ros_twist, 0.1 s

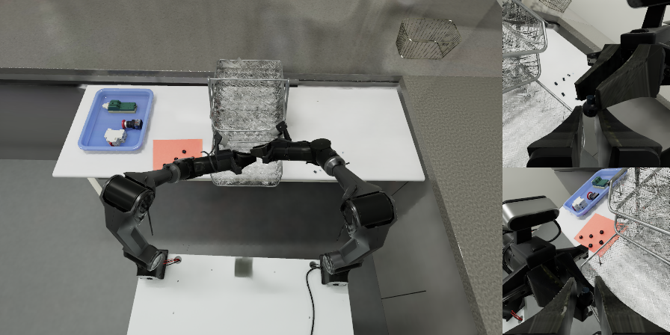R 324 -30 207, 24 89 -39, 74 -43 -51, 17. L 309 -19 185, 32 -93 -19, -76 -37 54, 14. Camera -161 -27 978, 48 1 -88, 3 -100 0

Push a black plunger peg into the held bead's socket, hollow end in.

right_twist: {linear: {x: 0.027, y: -0.249, z: -0.057}, angular: {x: -1.09, y: -0.22, z: -0.55}}
right_gripper: {position: 0.016}
left_twist: {linear: {x: 0.029, y: -0.016, z: -0.065}, angular: {x: 1.21, y: -0.45, z: 0.55}}
left_gripper: {position: 0.000}
